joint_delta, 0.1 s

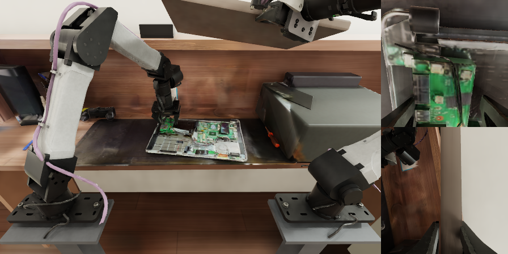R joints 94 46 70 -50 65 -50, 141 -135 420, 88 44 -18, 29 -18 94, 17. L joints -31 123 89 -47 -1 -28, 379 92 36, 15 -6 -99, -5 -100 6, 56. Camera -249 2 417, 84 0 -54, 0 -100 0

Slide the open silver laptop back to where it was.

R500500500500500500483 L504518499479490506489
